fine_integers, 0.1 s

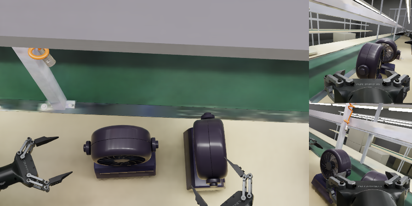R 335 -134 251, 78 62 -13, 62 -72 30, 101. L 373 220 189, 46 -87 -19, -87 -48 9, 102. Camera 157 -19 1151, 36 2 -93, 5 -100 0
33546,-13418,25124,-19442,-10323,-18923,10052,37343,21961,18950,17580,-9526,13689,10180

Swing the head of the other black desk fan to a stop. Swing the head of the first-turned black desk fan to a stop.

32429,-15317,22565,-20337,-8654,-19949,10180,38738,20104,19228,16065,-10278,13558,10180
